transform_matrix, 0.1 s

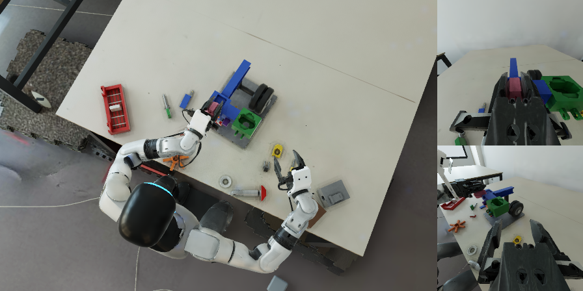R 333 -253 222, 73 65 -20, 66 -75 0, 57. L 412 8 209, 99 -13 -2, -13 -99 -2, 26. Camera 27 -169 1398, 21 9 -97, 41 -91 0
right matrix: 0.151 0.661 0.735 0.333 0.127 -0.750 0.649 -0.253 0.980 -0.004 -0.197 0.222; gripper: 0.057
left matrix: 0.018 -0.130 0.991 0.412 -0.019 -0.991 -0.130 0.008 1.000 -0.017 -0.020 0.209; gripper: 0.026

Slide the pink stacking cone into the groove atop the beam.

right matrix: 0.151 0.661 0.735 0.334 0.126 -0.750 0.649 -0.252 0.980 -0.005 -0.197 0.222
left matrix: 0.016 -0.133 0.991 0.415 -0.020 -0.991 -0.132 0.008 1.000 -0.018 -0.019 0.209; gripper: 0.000
